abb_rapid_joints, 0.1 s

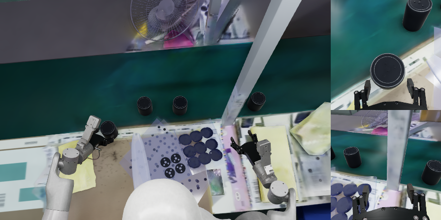R joints -41 14 29 -122 20 12 32, 368 -324 169, 93 25 -27, 27 -96 2, 71. L joints 1 39 8 -104 -23 46 -24, 467 254 80, 62 -35 -70, -49 -87 0, 70. Camera 33 -3 1293, 40 -2 -92, -9 -100 -2
T_ROB_R: MoveAbsJ [-41.2,13.8,28.8,-122.3,19.8,12.0,31.5], vmax, fine, tool0;
T_ROB_R: g_MoveTo 70.6;
T_ROB_L: MoveAbsJ [1.2,39.5,7.6,-103.7,-22.8,46.3,-23.9], vmax, fine, tool0;
T_ROB_L: g_MoveTo 69.7;

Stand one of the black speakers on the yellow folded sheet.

T_ROB_L: MoveAbsJ [0.7,39.2,8.0,-103.1,-22.5,46.1,-23.9], vmax, fine, tool0;
T_ROB_L: g_MoveTo 70.3;
